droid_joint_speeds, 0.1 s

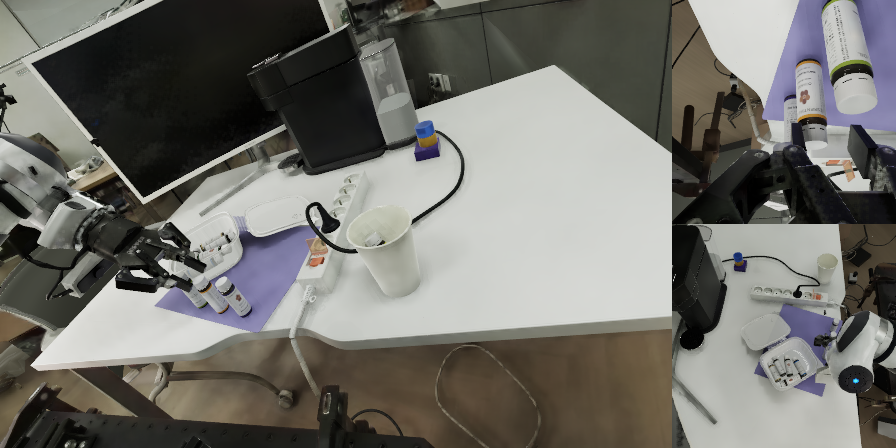R joints 32 18 -7 -144 -47 131 159, 367 42 85, -1 -66 -75, 100 -5 2, 39. Camera 38 -423 357, 76 40 -52, 22 -90 -38

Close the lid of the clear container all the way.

[-0.17, -0.35, -0.16, -0.09, 0.52, 0.17, -0.27, 0.56]
